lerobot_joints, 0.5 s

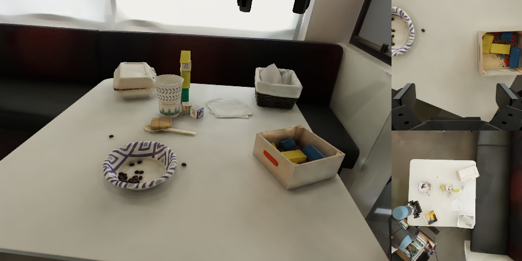R joints -204 -116 116 -91 -89 15, 342 -4 329, 3 0 -100, -64 -77 -2, 85. Camera 226 386 355, 45 -72 -52, -84 -54 3
{"j1.pos": -204.5, "j2.pos": -116.3, "j3.pos": 115.9, "j4.pos": -91.3, "j5.pos": -89.1, "j6.pos": 15.0, "grip.pos": 100}

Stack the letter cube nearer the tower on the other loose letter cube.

{"j1.pos": -211.6, "j2.pos": -99.4, "j3.pos": 117.9, "j4.pos": -115.0, "j5.pos": -78.9, "j6.pos": -13.3, "grip.pos": 100}
